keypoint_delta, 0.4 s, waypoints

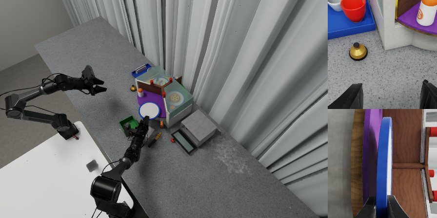R -97 948 540, 26 10 96, 5 -99 10, 6. L -346 857 701, 73 59 34, 42 1 -91, 49. Camera 1065, 0 84 54, 100 0 0

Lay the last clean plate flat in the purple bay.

R503511515501491500500503498 L500500500502500495498500504
